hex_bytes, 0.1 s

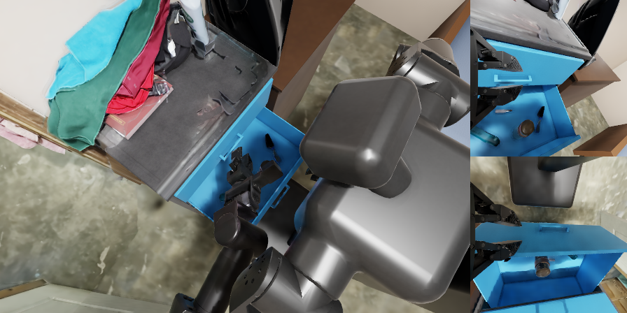R 308 1070 222, -59 81 7, -67 -53 51, 30. L 24 883 254, 2 64 77, 65 58 -50, 30. Camera 835, 0 96 27, 100 0 0

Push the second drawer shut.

7F57EC844800800800B69800800800800800800B4F
